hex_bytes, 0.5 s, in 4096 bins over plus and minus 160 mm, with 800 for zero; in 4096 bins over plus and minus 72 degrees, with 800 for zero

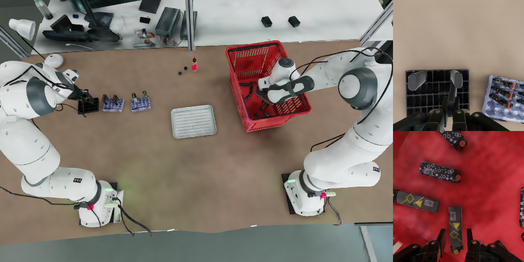R 407 1130 686, 0 100 0, -73 0 68, 34. L -669 1086 691, 13 98 16, 97 -15 17, 10. Camera 1166, -1 91 41, 100 1 0

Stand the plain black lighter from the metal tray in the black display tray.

80A7F88018008008009B68027F97FF7FF7FB7FEFFF
